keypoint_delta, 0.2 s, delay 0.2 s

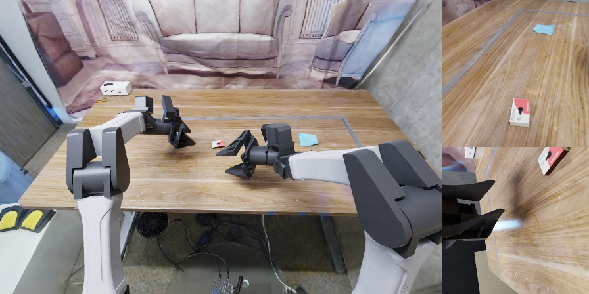R 3 516 418, -80 41 44, 37 91 -17, 74. L -125 551 573, 88 36 31, 33 2 -94, 67. Camera 626, -1 73 69, 100 1 0

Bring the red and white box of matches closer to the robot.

R497518494498507497498505489 L503514498502497487502505497
